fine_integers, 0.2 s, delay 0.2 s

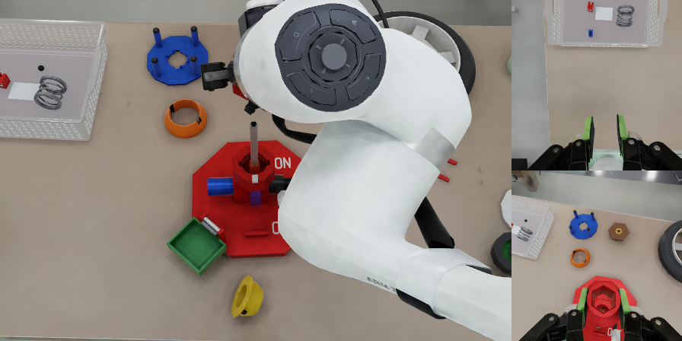R 427 7 295, 60 17 -78, 22 -97 -5, 35. L 362 431 267, 27 -2 -96, 5 -100 4, 27. Camera -13 -8 861, 47 2 -88, 2 -100 -1
42728,656,29483,-28476,-2900,-9799,3482,36214,43058,26692,30795,924,4159,2696

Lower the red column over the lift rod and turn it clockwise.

39680,693,28046,-28815,-906,-11717,1,36207,43036,26698,30781,911,4159,2733
